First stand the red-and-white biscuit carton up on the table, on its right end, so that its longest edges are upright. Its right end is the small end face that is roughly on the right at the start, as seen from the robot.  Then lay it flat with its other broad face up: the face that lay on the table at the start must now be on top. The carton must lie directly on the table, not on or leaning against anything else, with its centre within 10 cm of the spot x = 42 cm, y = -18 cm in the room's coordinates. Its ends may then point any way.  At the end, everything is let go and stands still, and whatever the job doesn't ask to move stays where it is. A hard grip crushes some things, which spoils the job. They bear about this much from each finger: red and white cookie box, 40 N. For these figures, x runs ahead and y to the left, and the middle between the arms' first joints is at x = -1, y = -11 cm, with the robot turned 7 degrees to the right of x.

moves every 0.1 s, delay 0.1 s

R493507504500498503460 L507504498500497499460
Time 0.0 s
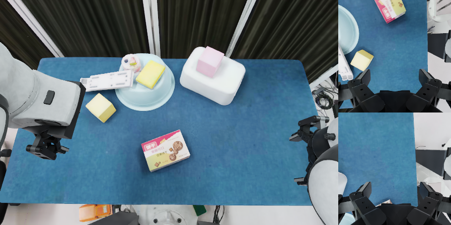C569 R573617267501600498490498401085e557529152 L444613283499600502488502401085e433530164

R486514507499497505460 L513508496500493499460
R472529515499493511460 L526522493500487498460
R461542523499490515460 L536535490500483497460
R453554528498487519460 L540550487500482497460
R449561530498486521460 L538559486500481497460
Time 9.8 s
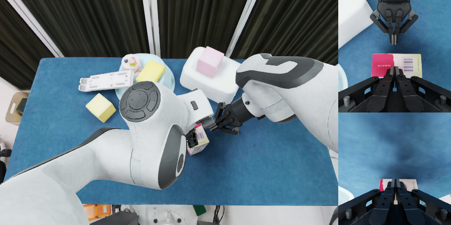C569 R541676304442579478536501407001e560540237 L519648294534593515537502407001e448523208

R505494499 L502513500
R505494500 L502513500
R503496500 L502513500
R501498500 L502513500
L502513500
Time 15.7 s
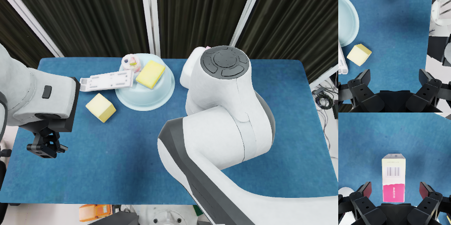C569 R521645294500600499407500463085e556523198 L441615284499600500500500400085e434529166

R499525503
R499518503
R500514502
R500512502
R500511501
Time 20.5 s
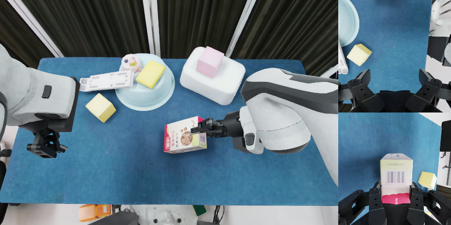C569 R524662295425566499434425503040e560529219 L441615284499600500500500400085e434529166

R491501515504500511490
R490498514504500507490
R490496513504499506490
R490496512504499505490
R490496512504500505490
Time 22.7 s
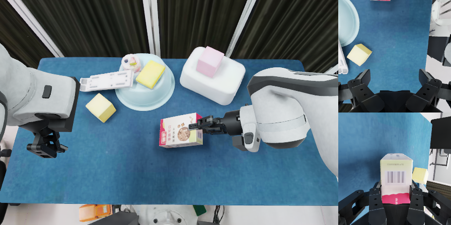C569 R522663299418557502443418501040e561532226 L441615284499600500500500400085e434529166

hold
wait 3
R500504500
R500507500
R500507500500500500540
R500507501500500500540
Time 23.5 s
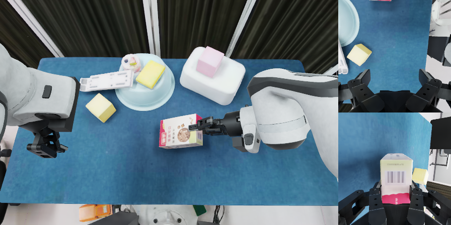C569 R522663298418557502443418501040e561532226 L441615284499600500500500400085e434529166

R500507502500500500540
R500506502500500500537
R500506502500500500528
R500506502500500500519
R500506502500500500510
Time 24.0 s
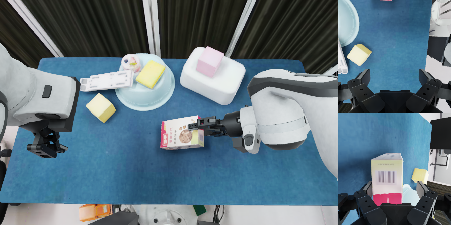C569 R522663298418557502443418501079e561532226 L441615284499600500500500400085e434529166

R500506502
R500504503
R499503503
R499501504
R499500503
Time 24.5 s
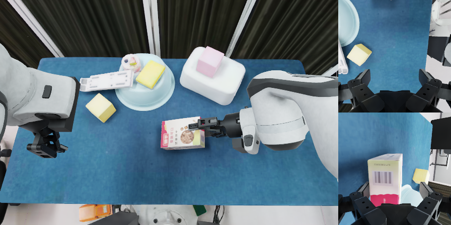C569 R522665298418557502443418501085e561533227 L441615284499600500500500400085e434529166

R500500502
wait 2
R500507500
R499513500
R501521500
R503527500
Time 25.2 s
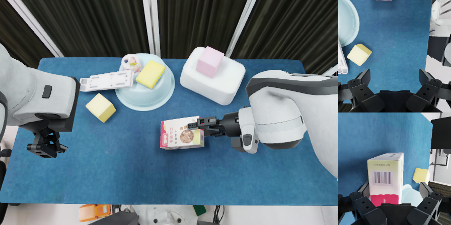C569 R521666298418557502443418501085e561534229 L441615284499600500500500400085e434529166

R506529501
R508529501
R508524502
R508519502
R509512502
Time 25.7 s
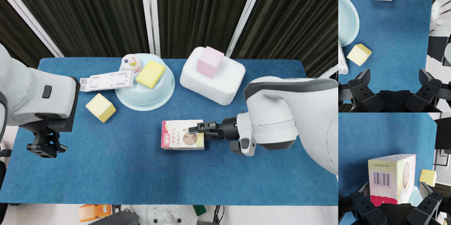C569 R523675298417556502444417502085e562538235 L441615284499600500500500400085e434529166

R511506502
R516502502
R522499501
R532492499
R541486496
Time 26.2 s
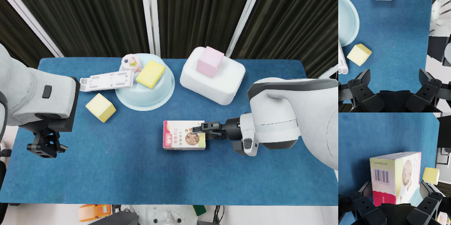C569 R527677299418557503443418502085e563540237 L441615284499600500500500400085e434529166

R546468495
R548451493
R544433493
R539422492
R530416491
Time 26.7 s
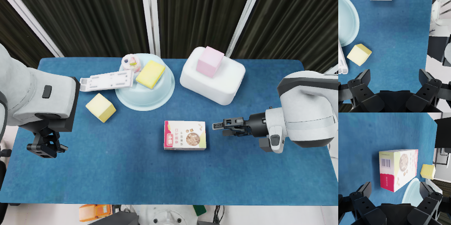C569 R544666300418557504443418500085e568536231 L441615284499600500500500400085e434529166

R523416489
R513440488
R506464487
R501486486497499499500
R499498485496499499500
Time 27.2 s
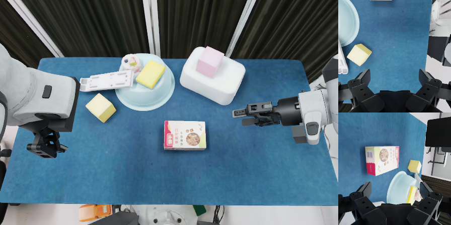C569 R552643302418557505443418499085e569528215 L441615284499600500500500400085e434529166

R499501485496499499500
R499501486496499499500
R500498489
R500496493
R500495496
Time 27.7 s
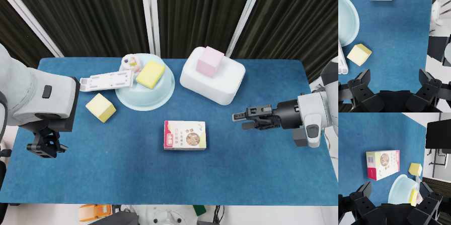C569 R552644298418557502443418501085e569527215 L441615284499600500500500400085e434529166

R499496498
R499498500
hold
hold
R500502501
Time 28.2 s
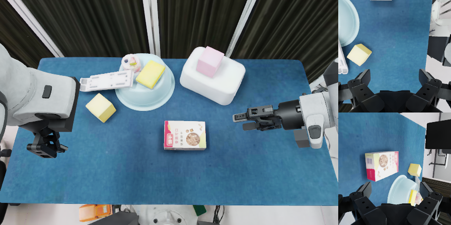C569 R551642298418557502443418501085e569527213 L441615284499600500500500400085e434529166

R501502501
R501502501
R501502501
R501502501
R500502501
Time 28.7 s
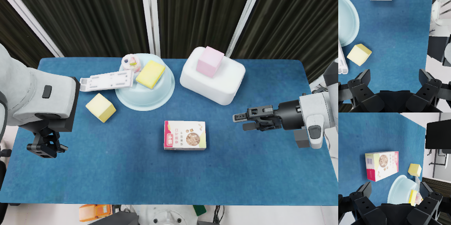C569 R551642297418557502443418501085e569527213 L441615284499600500500500400085e434529166

R500502501
R500502501
R500502501
R500502501
hold
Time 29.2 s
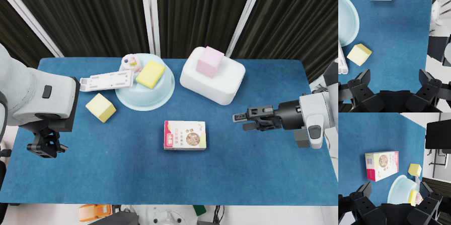C569 R551642297418557502443418501085e569527213 L441615284499600500500500400085e434529166

hold
hold
hold
hold
hold
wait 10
done
